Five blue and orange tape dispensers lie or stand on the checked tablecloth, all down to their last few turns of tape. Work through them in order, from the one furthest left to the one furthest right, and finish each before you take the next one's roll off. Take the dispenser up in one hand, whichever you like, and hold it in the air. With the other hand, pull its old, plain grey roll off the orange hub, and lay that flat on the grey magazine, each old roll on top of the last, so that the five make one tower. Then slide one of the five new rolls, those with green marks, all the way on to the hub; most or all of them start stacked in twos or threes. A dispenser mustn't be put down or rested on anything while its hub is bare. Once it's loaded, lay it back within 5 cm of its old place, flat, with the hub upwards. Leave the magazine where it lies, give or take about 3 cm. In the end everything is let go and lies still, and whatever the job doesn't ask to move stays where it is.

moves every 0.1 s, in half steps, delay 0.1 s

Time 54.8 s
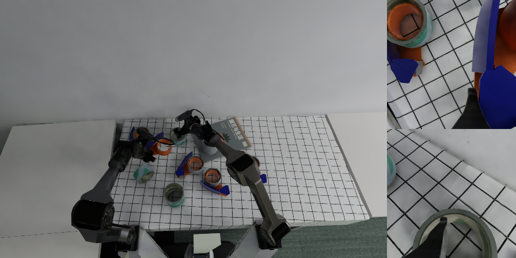C558 R483747407454567558577497564097 L445730355508593535587510452043

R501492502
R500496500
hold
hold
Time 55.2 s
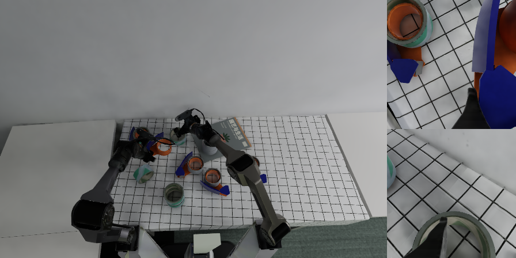C558 R483746407454566559577497564097 L445730355508593535587510452043

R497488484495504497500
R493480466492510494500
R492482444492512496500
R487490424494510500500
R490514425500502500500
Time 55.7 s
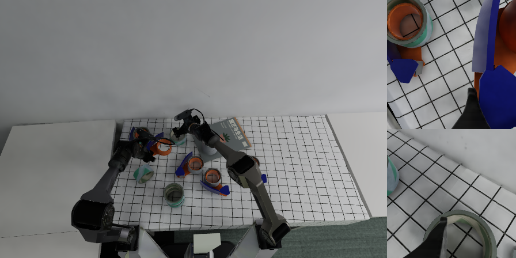C558 R482742403458568560580497559097 L445730355508593535587510452043

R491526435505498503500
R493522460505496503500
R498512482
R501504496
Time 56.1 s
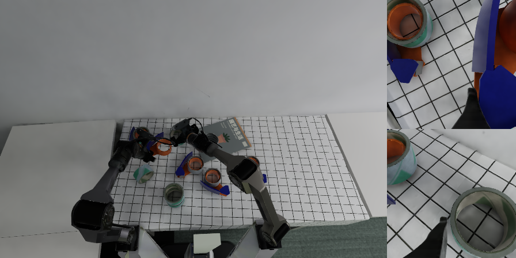C558 R480745393457566561580497560097 L445730355508593535587510452043

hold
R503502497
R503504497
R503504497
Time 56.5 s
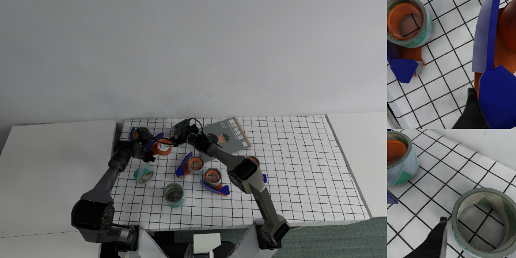C558 R480744393456566561580497560097 L445730355508593535587510452043

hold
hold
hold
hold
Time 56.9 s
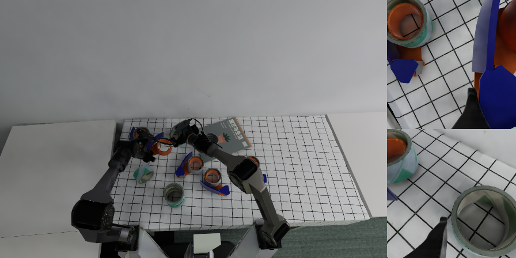C558 R480745392457566561580497560097 L445730355508593535587510452043

R499516498499500498500
R497534499497500497500
R497552499494500496500
R496570499494498494500
R492568509496500495500
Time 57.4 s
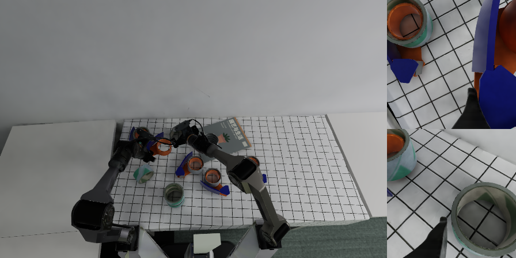C558 R480748392457567560580497560097 L445730355508593535587510452043

R489554518
R484534527503500501500
R480522530506500504500
R484514527506500504500
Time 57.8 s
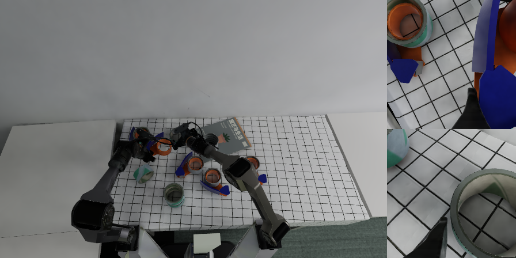C558 R479756394458568560580497560097 L445730355508593535587510452043

R489512523
R494510515
R497508509
R500510506501500497460
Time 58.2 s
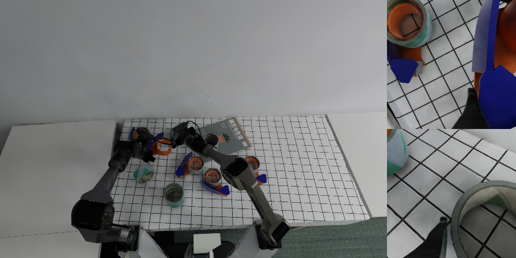C558 R477757397456566561580497560097 L445730355508593535587510452043

R502510506501500497460
R501512504499500498460
R501512504499500498460
R501510502499500498460
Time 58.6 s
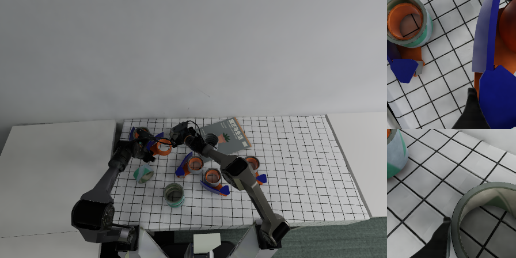C558 R477757398456565562580497560090 L445730355508593535587510452043

R500500500
R499488496
R499466496
R501444496
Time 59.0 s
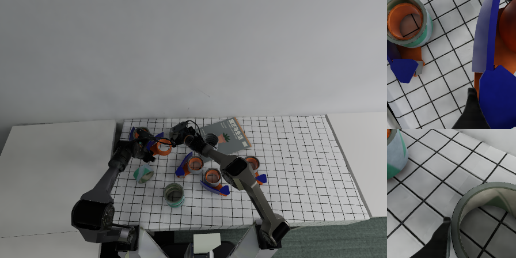C558 R476757398457566562580497560090 L445730355508593535587510452043

R513414506499500492490
R522384522503498489490
R523360518500486494490
R525350506494476500490
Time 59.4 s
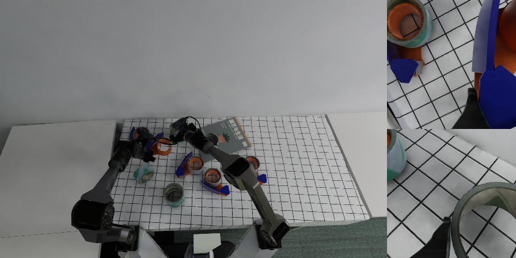C558 R478751398460570560580494560090 L445730355508593535587510452043

R515352476491460511490
R503356451492450522490
R485366425502442531490
R474374410506438538490
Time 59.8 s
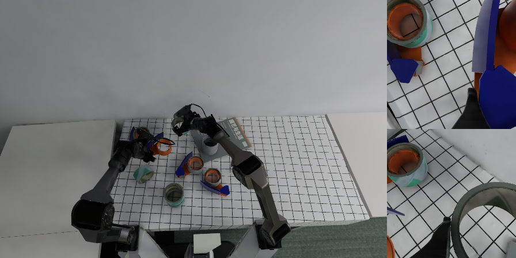C558 R482727397446570546566501575090 L445730355508593535587510452043

R458398394515438539490
R449418384522440539490
R442440384528450535490
R440454389530458534490
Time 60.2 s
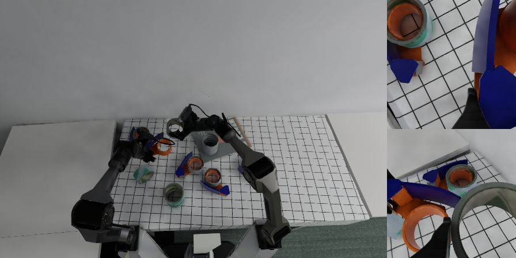C558 R476714382421554529538506592090 L445730355508593535587510452043

R443470405528470528490
R446480421523480524490
R463494453513490515490
R478504478504494507490
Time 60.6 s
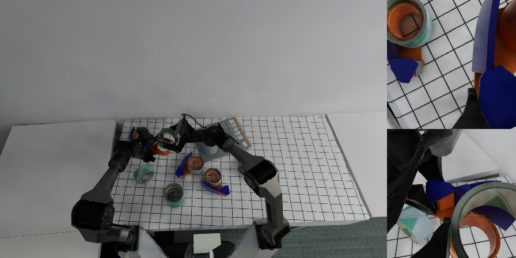C558 R468714367411540521522498598090 L445730355508593535587510452043

R489502491
R492504494
R494498494
R494492494
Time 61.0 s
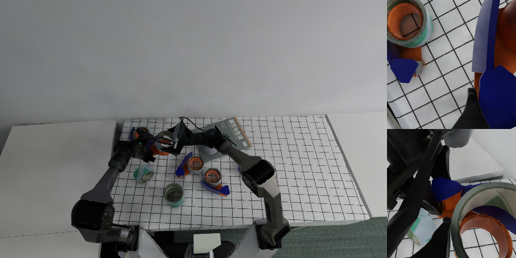C558 R466716366410539520521496598090 L445730355508593535587510452043

R495488491
R495488491
R495490491
R495490491
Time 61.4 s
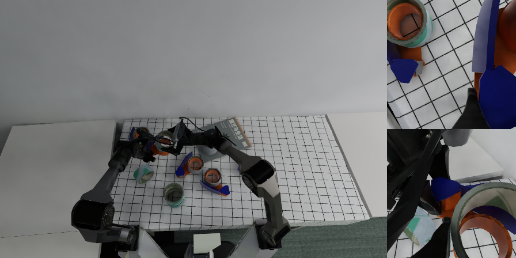C558 R466716366410539520521496598090 L445730355508593535587510452043

R496490493
R497492492
R498494494
R498494494
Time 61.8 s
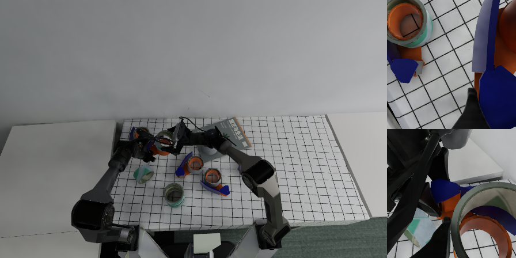C558 R466716367410538521521497598090 L445730355508593535587510452043

R499494496
R499494496
R499494496
R499494498
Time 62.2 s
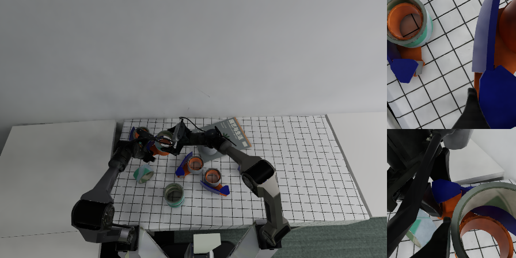C558 R466716366410538520521497598090 L445730355508593535587510452043

hold
hold
hold
hold
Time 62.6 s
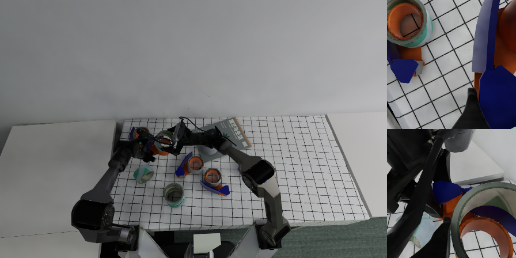C558 R466715366410538520521497598090 L445730355508593535587510452043

hold
R501502497497500499490
R504502492
R504508492497500497490
R502514493
R499518496497500497490
R499520498
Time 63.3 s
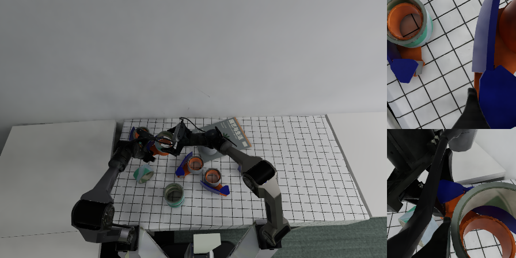C558 R466715365410538520520498598090 L445730355508593535587510452043

R498520501497500497490
R497524503
R495524504
R491526505
R489526506496500495490
